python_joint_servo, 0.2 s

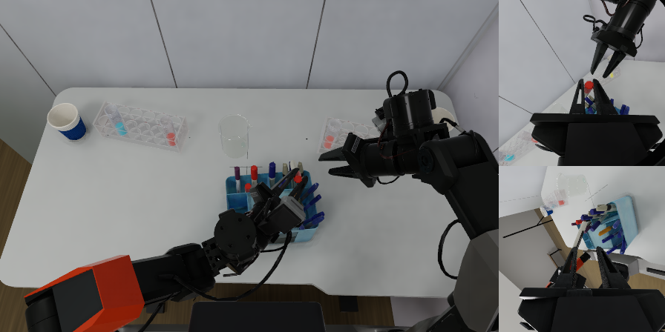R joints 13 105 -98 55 36 53, 316 -146 243, 26 67 -69, -35 -60 -72, 32. L joints -65 107 -63 -46 26 23, 278 -82 271, 79 -61 4, -55 -73 -41, 15. Camera 5 -5 853, 45 1 -89, 1 -100 -1
right.servo_j([0.234, 1.827, -1.718, 0.968, 0.632, 0.917])
right.gripper.move(0.032)
left.servo_j([-1.127, 1.871, -1.092, -0.798, 0.462, 0.406])
left.gripper.move(0.015)

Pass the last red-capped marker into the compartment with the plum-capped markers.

right.servo_j([0.243, 1.780, -1.661, 0.915, 0.588, 0.854])
right.gripper.move(0.033)
left.servo_j([-1.070, 1.778, -1.092, -0.636, 0.428, 0.326])
left.gripper.move(0.000)
